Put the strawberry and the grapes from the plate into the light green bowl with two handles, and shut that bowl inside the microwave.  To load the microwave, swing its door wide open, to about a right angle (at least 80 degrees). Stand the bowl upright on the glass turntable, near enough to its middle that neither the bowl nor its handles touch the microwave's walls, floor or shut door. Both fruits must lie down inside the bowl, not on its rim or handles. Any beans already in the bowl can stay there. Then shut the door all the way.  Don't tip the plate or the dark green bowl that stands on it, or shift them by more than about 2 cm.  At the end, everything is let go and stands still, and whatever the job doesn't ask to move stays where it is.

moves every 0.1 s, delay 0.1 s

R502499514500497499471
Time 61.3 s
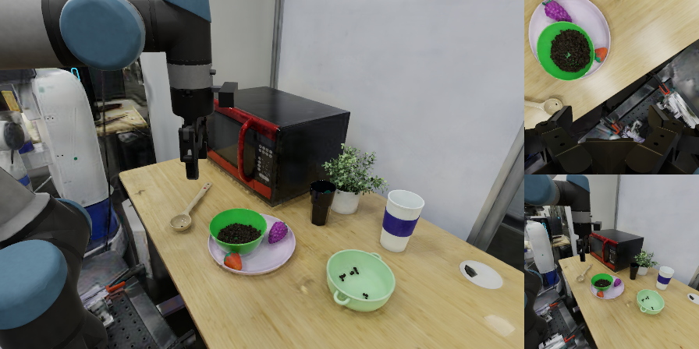C529 R468571382498600497499497400085

R503499528500494498471
R506498553501488496471
R508497574501483494490
R509496590502480493480
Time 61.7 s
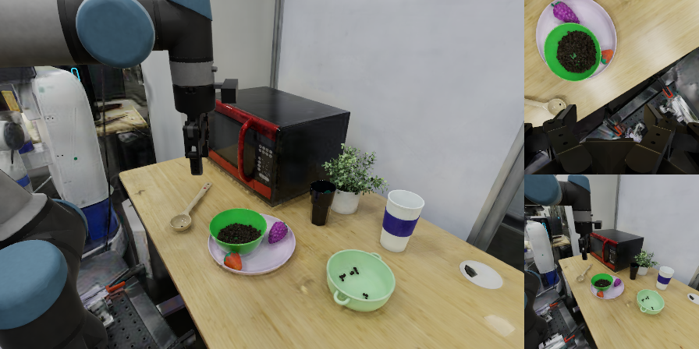C529 R469570388500600498504498400069

R510496600502478493495
R510496605502477492500
R510496608503476492500
R509496609503476492500
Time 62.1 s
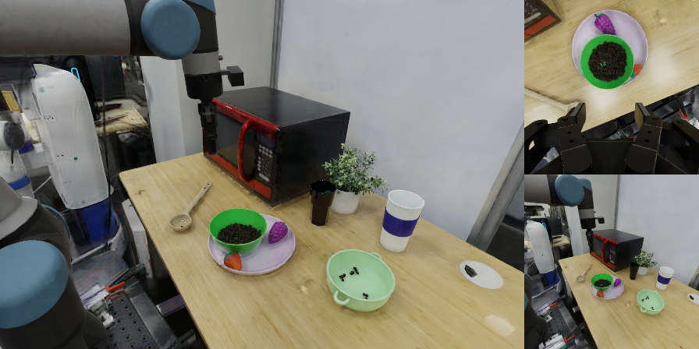C529 R473569410506600500521498402056

R509496610504476493500
R509497610504476493500
R509497610504476493500
R509497604504477494500
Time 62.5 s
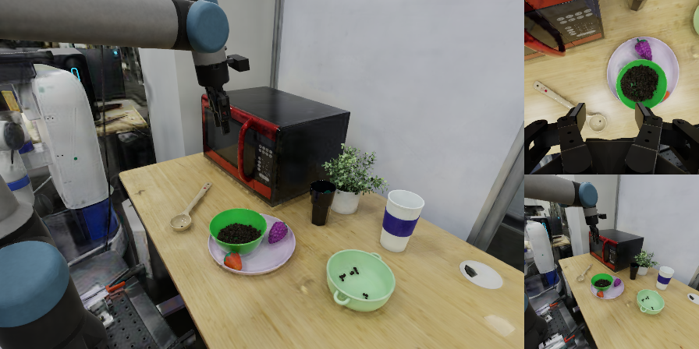C529 R476568436512599505540499408056

R508497598504478494500
R506498577503483495500
R504499558502487497500
R502501537502492498500
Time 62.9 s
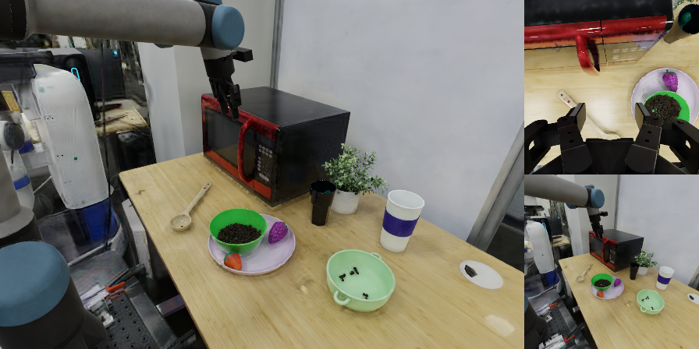C529 R478566459516598510555500417056

R501501521501495499500
R500502511
R499502506
R499502503
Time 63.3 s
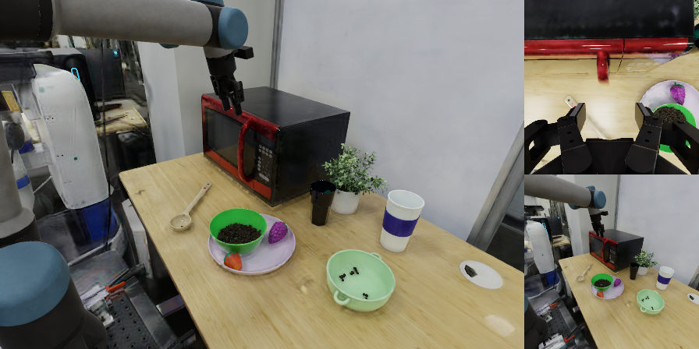C529 R479566466517598512559500420056

R499502502
R499502501
hold
hold
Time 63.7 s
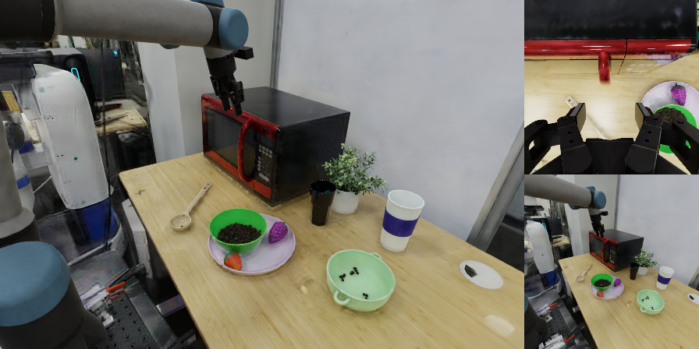C529 R479567466517598513560500420056

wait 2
R504511505
R507523511
R511536516
R514546520
R514547518500500500484
R513545516500500500484
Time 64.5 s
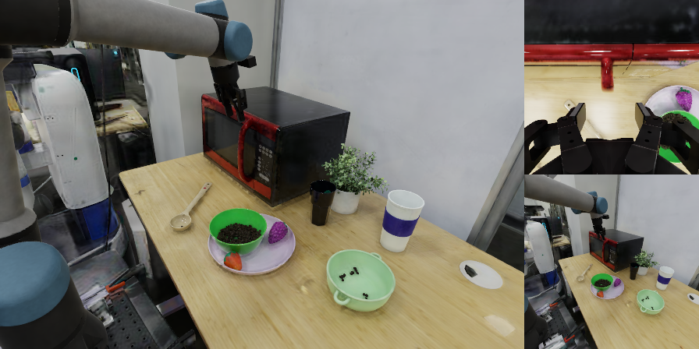C529 R481574470517598513560500420056

R511542512500500500484
R510540510
R508533507499500500492
R507527505
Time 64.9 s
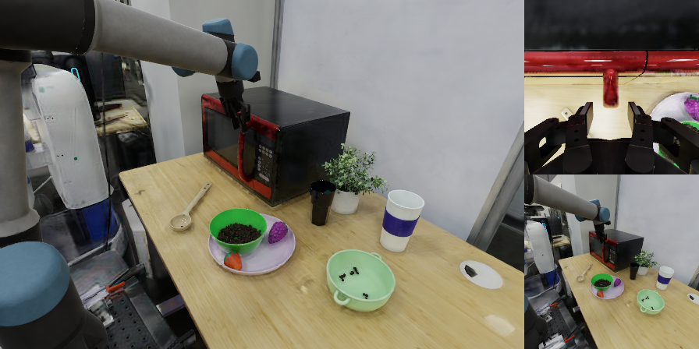C529 R484584474517598513560500420040

R505518502
R503511501
R502507499
R502504499
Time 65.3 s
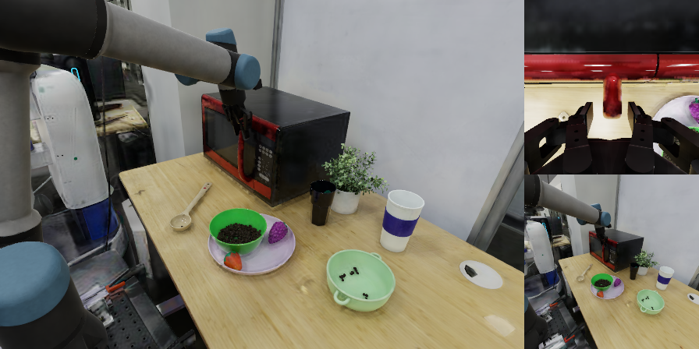C529 R485589475517598513560500420040

R501503498
R501502498
R501501498
hold
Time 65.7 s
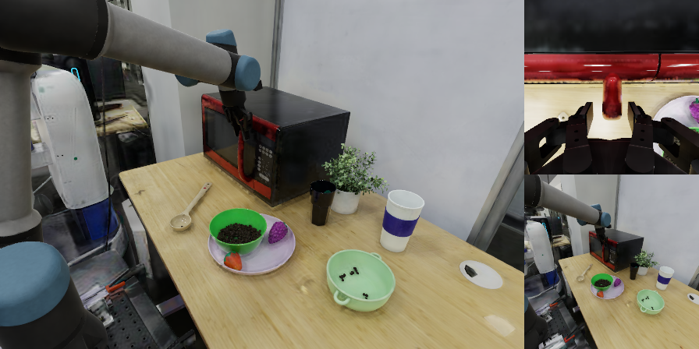C529 R485589475517598512560500420040

hold
hold
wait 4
R500500501500500500460
R500500501501500500460
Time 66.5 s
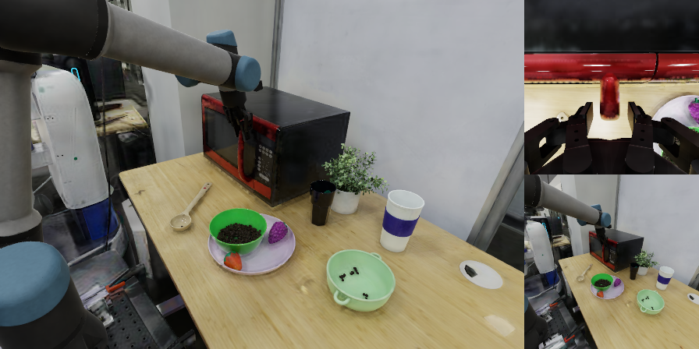C529 R486590474517598512560499420040

R500500501501500500460
hold
R500500500500500500469
R499499500500500500479
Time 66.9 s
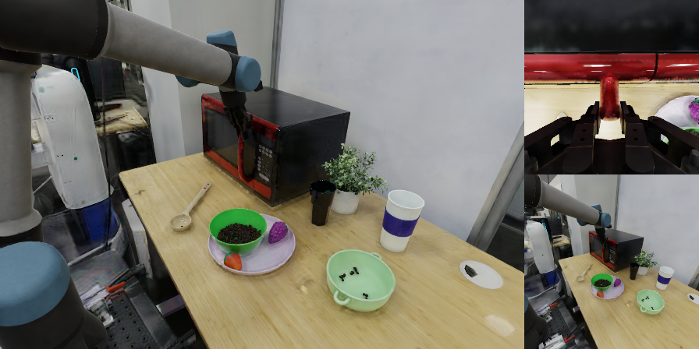C529 R486590474517598512560500420021

R499499500500500500479
R499500500500500500479
R489499495500504500490
R479499489500508500490
R467499484500512500490
R458498480500515500490
R452498480500516500490
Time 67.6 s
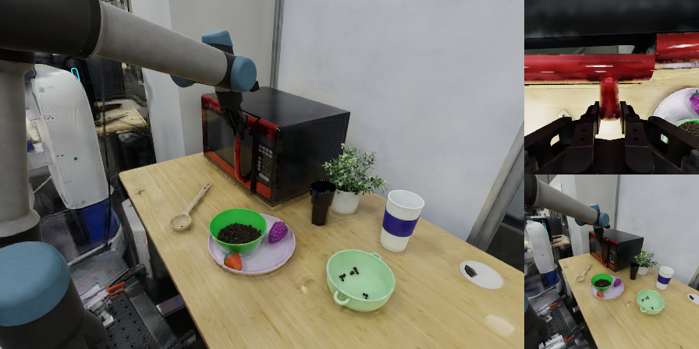C529 R482590472517598511556500417021

R448498480500517500490
R447498482500518500490
R446498483500518500490
R454498487500514500490
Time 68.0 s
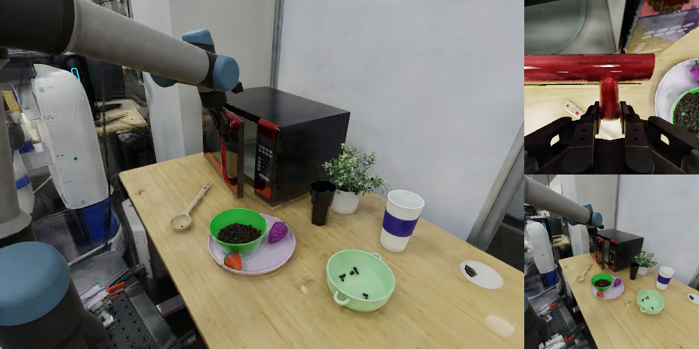C529 R471589468519598508543499410021

R463499491500511500490
R475499494501507500529
R484499497501504500529
R490499499500502500529
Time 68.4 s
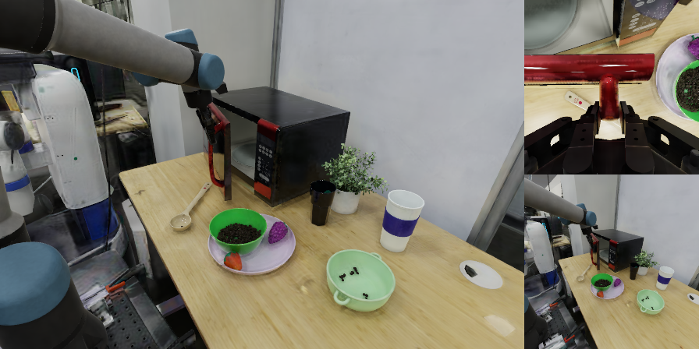C529 R462589465520598507533500406021

R494499500500501500529
R496499500500500500526
R497499500500500500511
R497483501500500501500
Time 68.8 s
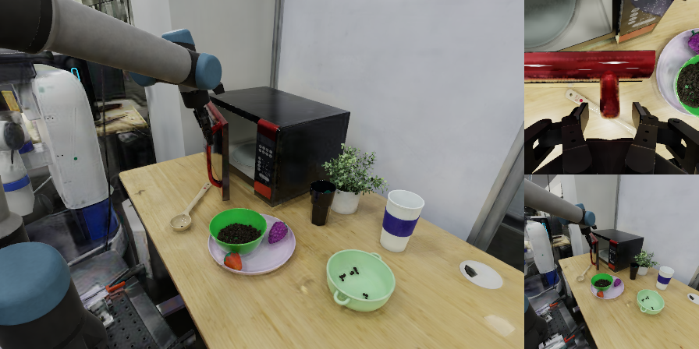C529 R460589465520598506532500405050

R497468501499500502500
R498448503499500504500
R498431505498500506500
R512433516497500509500
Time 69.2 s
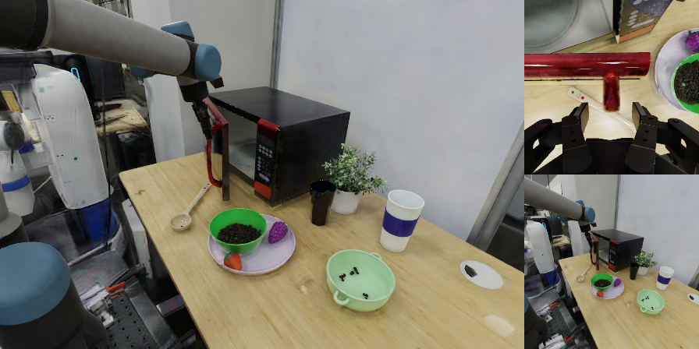C529 R459583465518598506532499405050

R527439526497500511500
R543457538496500512500
R555474547496500513500
R553501550496500511500
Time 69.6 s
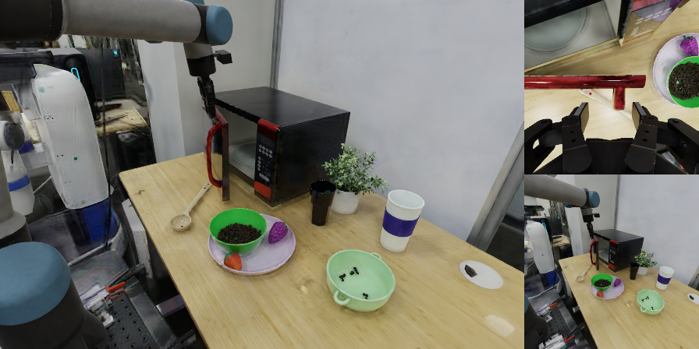C529 R464568471510599503532500405050

R548522550497500510500
R527539540498500507500
R508549531498500505500
R485541516
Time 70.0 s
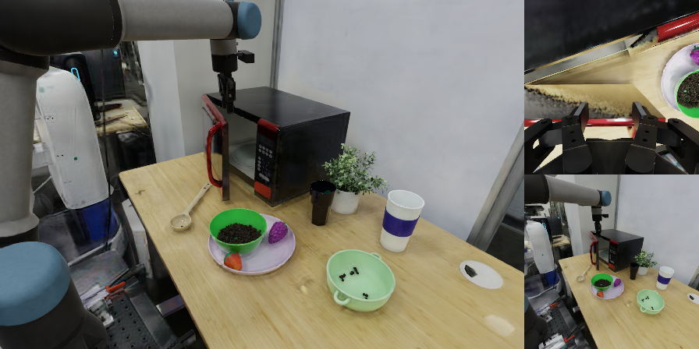C529 R475571482502600501532500405050

R468530504
R446519498
R430511494
R416505498
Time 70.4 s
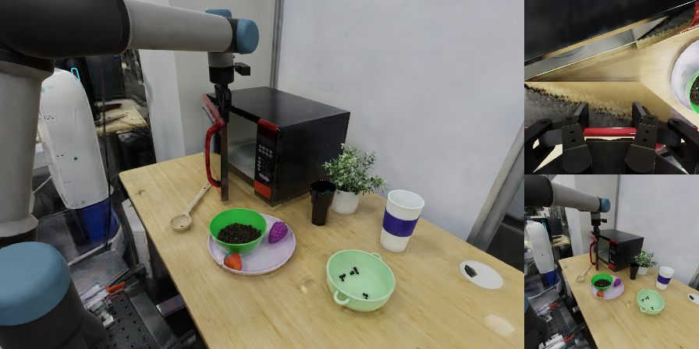C529 R468579484500600499532499405050

R407502502
R402501507
R400500511
R400500516
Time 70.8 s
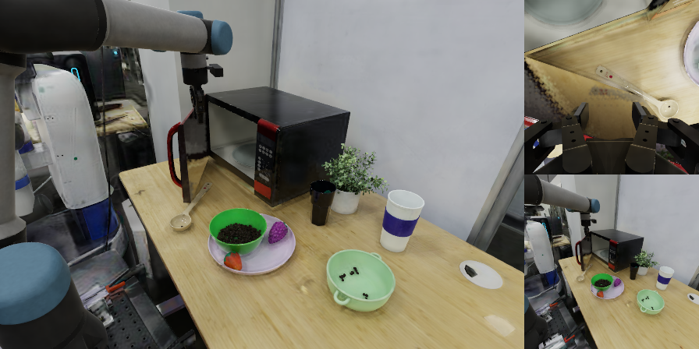C529 R447580485500600499532499405050

R400500520
R402500527
R404500533
R416501536
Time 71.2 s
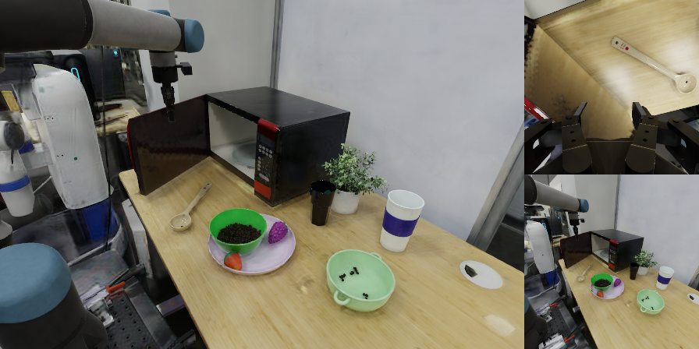C529 R423579490500600500532500405050

R427501537
R446502530
R462502524
R477502515
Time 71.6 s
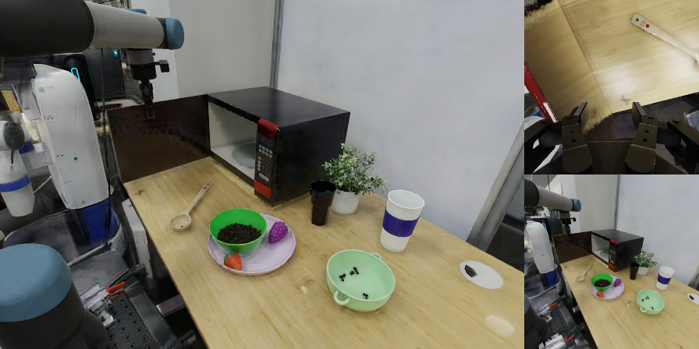C529 R405579498500600500532500405050

R487502510
R493502506
R497503504
R499503502
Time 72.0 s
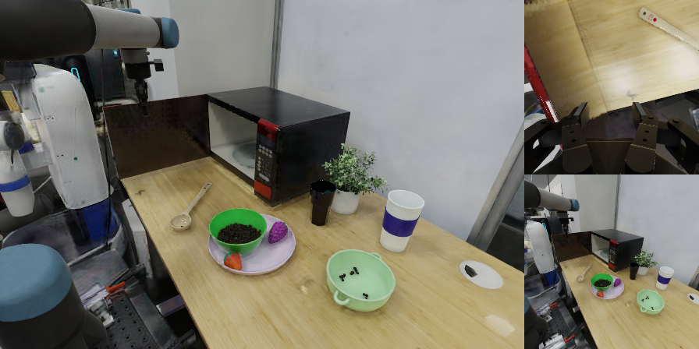C529 R401579501500600500532500405050

R500503502
R500502501
R500502501
hold
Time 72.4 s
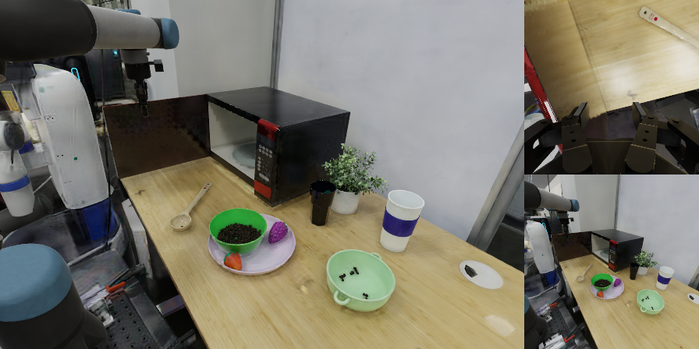C529 R401579501500600500532500405050

hold
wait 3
R510499489
R520499478
R538497464500498500514
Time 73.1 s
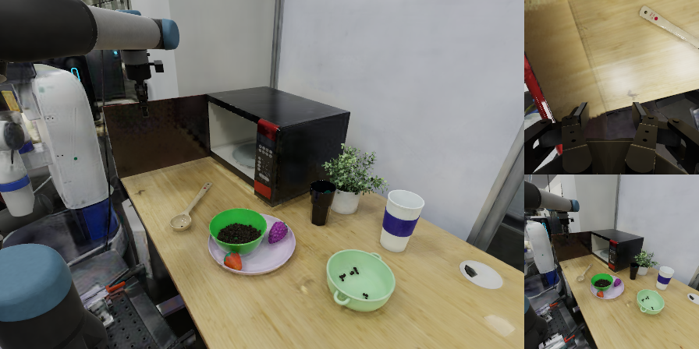C529 R401580501500600499533499405050

R554494453500496500514
R568494444499493499514
R578495437499491499514
R580503429498490499506
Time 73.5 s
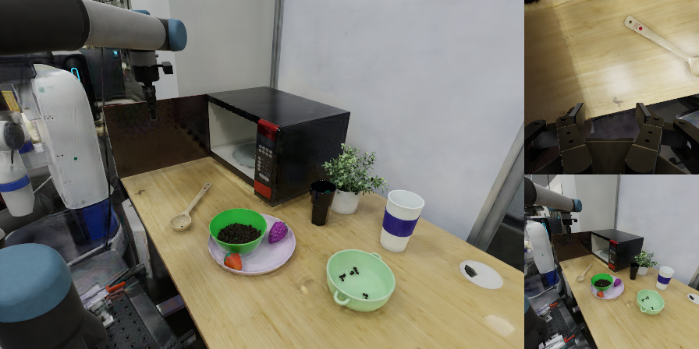C529 R412579491500600499536499407061

R579511423498489499500
R573522418498489500500
R567531414498489500500
R561538411498489500500
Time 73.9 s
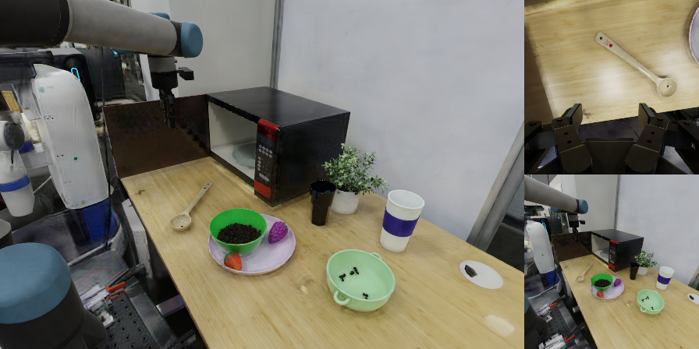C529 R429581476500600497543497410064

R558542410498489499500
R556544409498490499500
R555545409498490499500
R558545411498490499500
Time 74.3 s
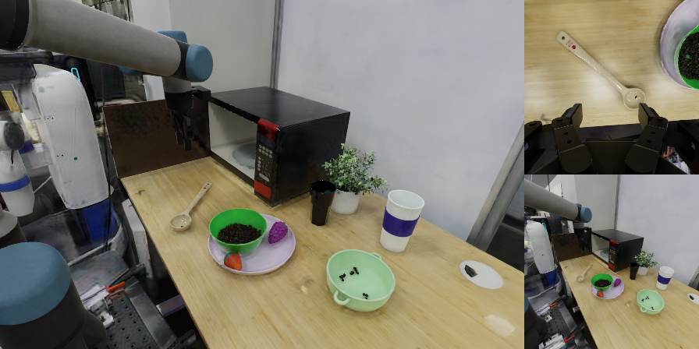C529 R443590455500600496551496414064

R562545414498489499500
R571543424498489499500
R579541433498489499500
R590537450498490499500
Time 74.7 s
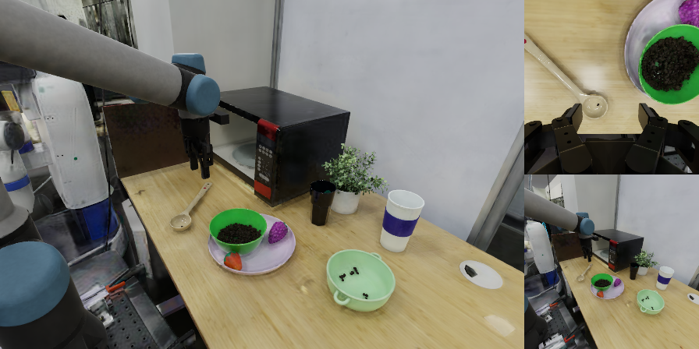C529 R460603432502600494560494420064

R598533464498491499500
R604529478498491499500
R608526489498492499500
R605523495499493499500
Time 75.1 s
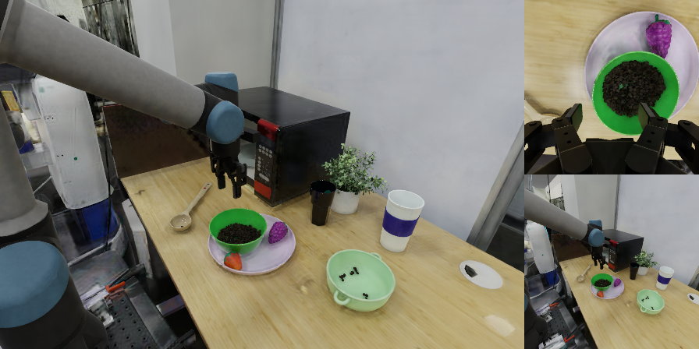C529 R482611422503600493566493425064

R601521499499493499500
R580516500499495499500
R561512500499496499500
R539507500
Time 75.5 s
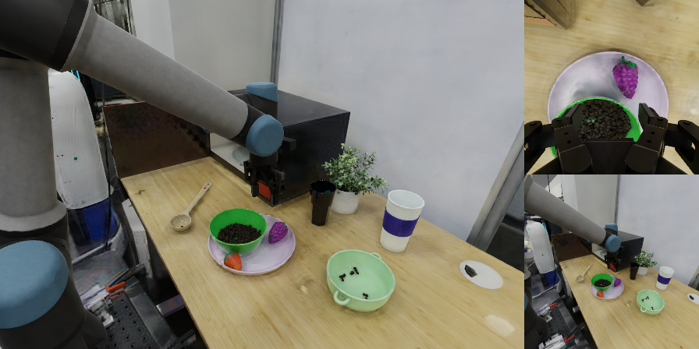C529 R505616422504600492570492429064

R523504499
R513502499
R507500499
R504500499
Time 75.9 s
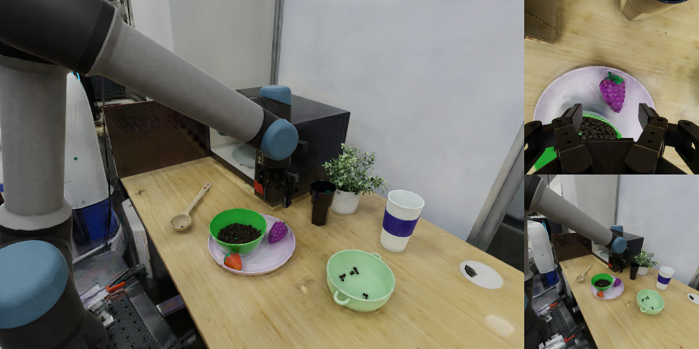C529 R512618422504600492571491431064

R502500499
R501500498
R501500499
hold
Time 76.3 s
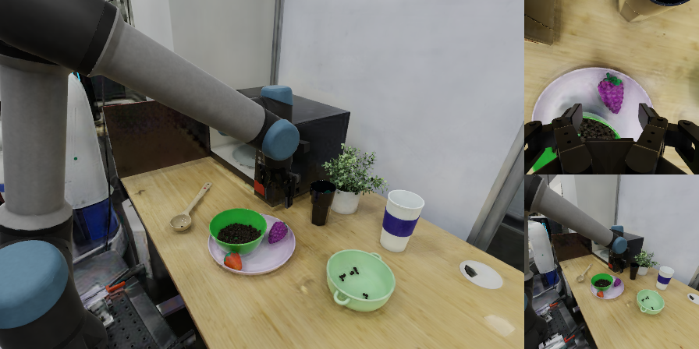C529 R513618422504600492571491431064

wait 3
R500513499
R501526498
R501541497
R501552496
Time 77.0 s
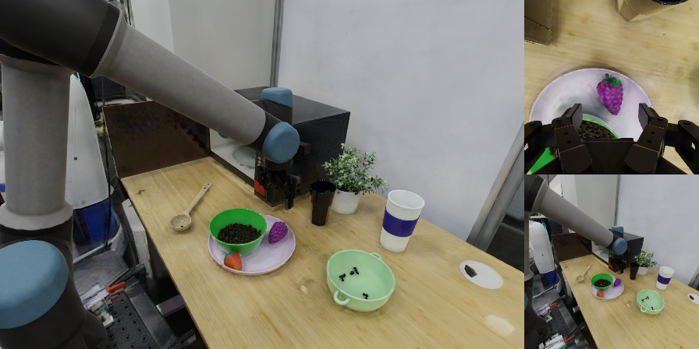C529 R513620421505600492571491430064

R501553496
R501550496
R500545496
R500542496
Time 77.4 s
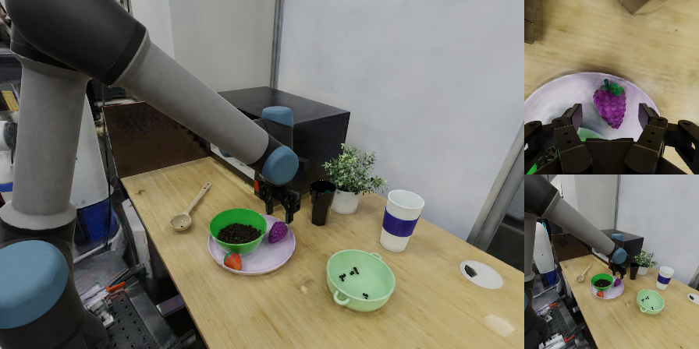C529 R514632421505600492571491430064

R500534497
R499528497
R499519498
R499512498
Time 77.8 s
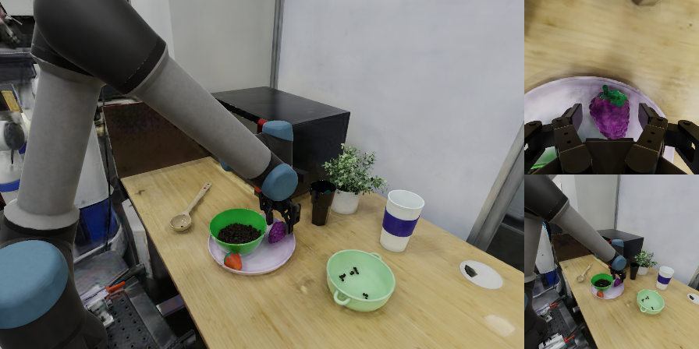C529 R514639420505600492571491430064

R499507499
R498504499
R498503499
R498502499
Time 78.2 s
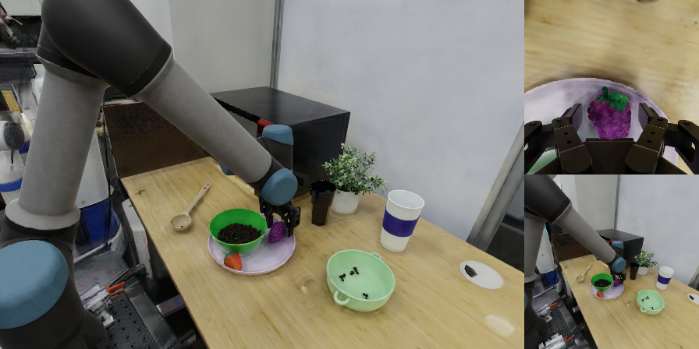C529 R514642420505600492571491430064

hold
hold
hold
hold
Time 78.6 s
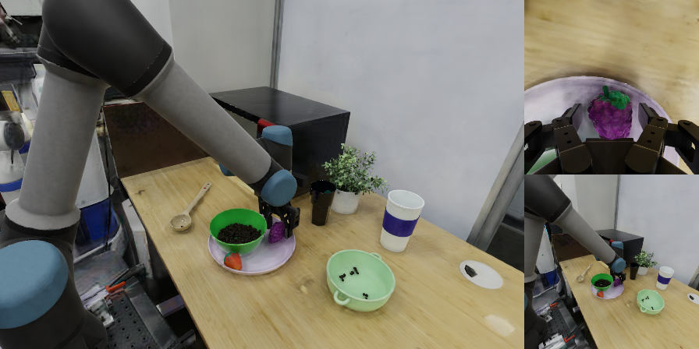C529 R514643420505600491571491430064

hold
R501499501501500501460
R501499501501500501460
R501499500501500501460
hold
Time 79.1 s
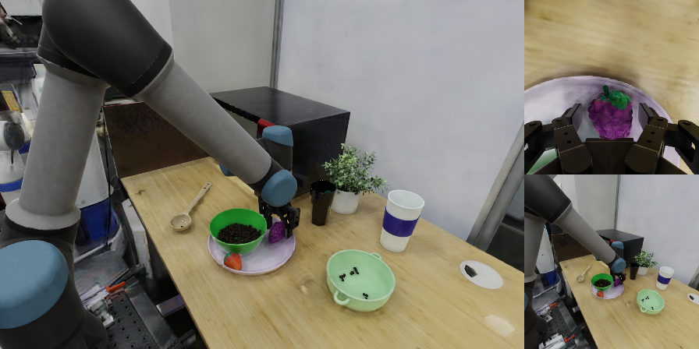C529 R514643420504600492571491430059

R501499500500500500460
R500499500500500500460
R500499501500500499460
R500499501500500499460
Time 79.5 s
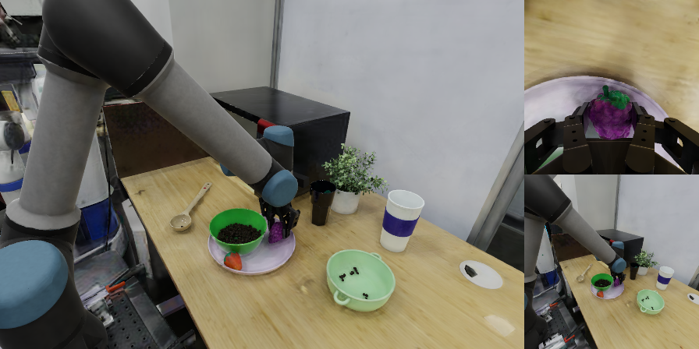C529 R514643419503600492571492430045

R503485502
R505470504
R509452504
R513438503
R527435488500497500490
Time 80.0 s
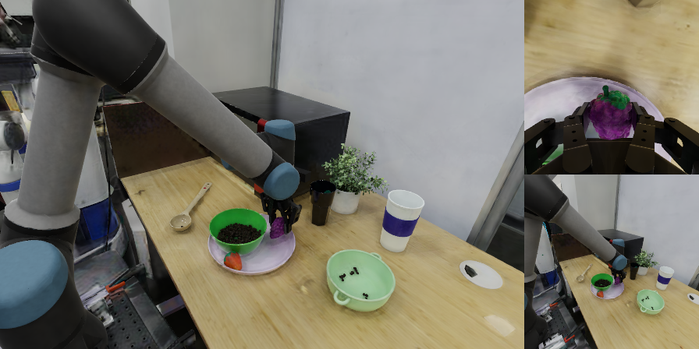C529 R515637420504600492571492430045

R541436472500494500490
R556449453500491500490
R568461439500489500490
R575474430500488500490
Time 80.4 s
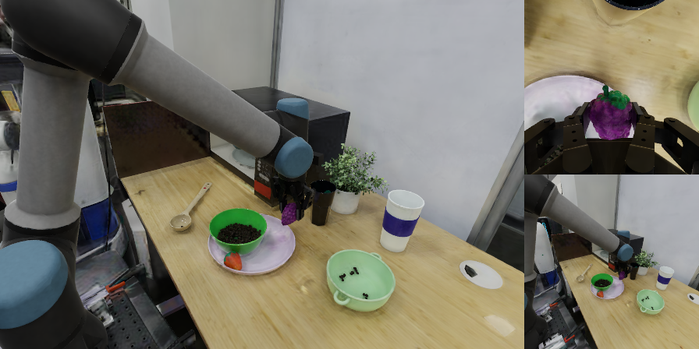C529 R524623415504600492574492433045

R579483425500488500490
R581490422500487500490
R582496421500487500490
R576500427500488500490
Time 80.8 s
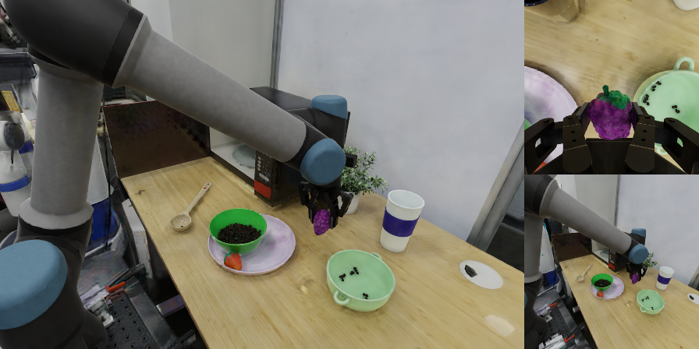C529 R542617397505600493580492441045

R569503433500489500490
R552504450500492500490
R537504464500494501490
R522504478500496501490
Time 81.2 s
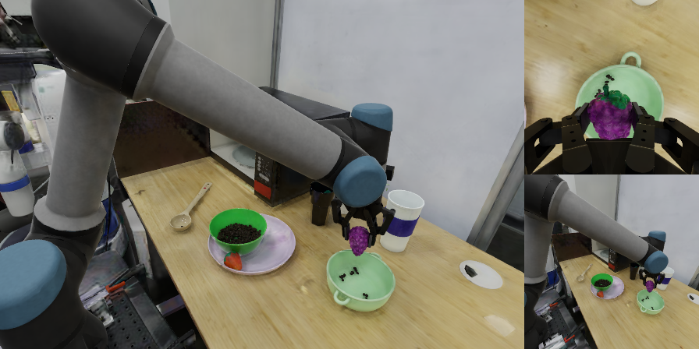C529 R559617381506600493585491449044

R512503488
R506503494
R502503497
R501503499
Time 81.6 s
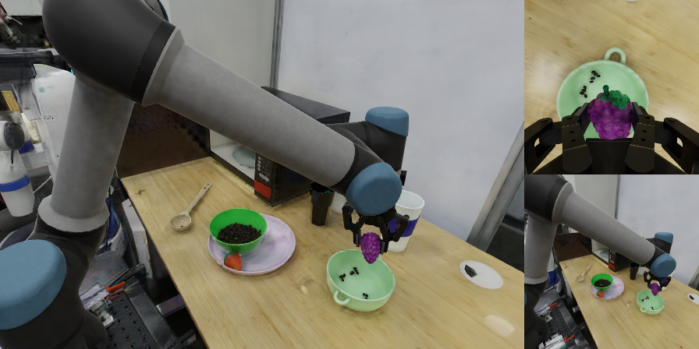C529 R563617377506600493587491451044

R500503499
R500502500
hold
hold
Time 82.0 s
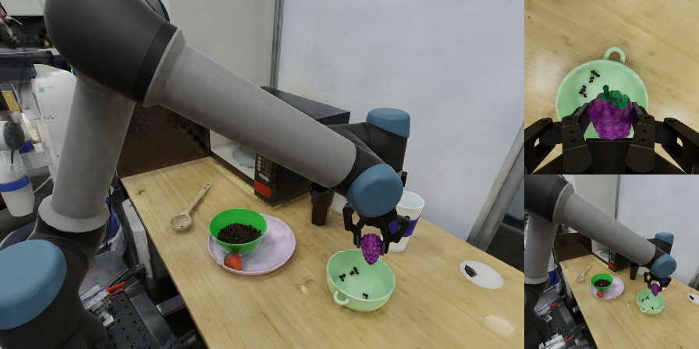C529 R563618377506600493587492451044

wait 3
R500512497
R501525494
R501538491
R501547489
R501548491
